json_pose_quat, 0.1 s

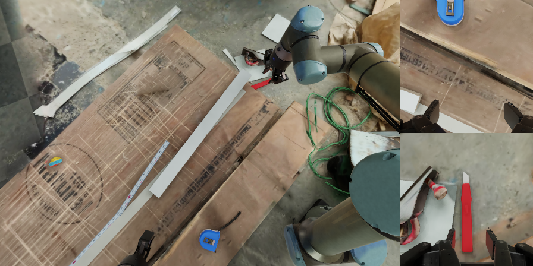R 553 -489 37, -3 6 -100, -92 38 5, 46. L 424 262 172, 0 0 -100, -47 88 0, 87. Camera 484 -23 842, 12 -12 -99, -70 -71 0
{"right": {"position": [0.553, -0.489, 0.037], "rotation": [0.006, -0.555, 0.831, 0.032], "gripper": 0.046}, "left": {"position": [0.424, 0.262, 0.172], "rotation": [0.002, 0.243, -0.970, 0.001], "gripper": 0.087}}

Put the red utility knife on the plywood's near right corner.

{"right": {"position": [0.554, -0.489, -0.003], "rotation": [0.005, -0.563, 0.826, 0.032]}}
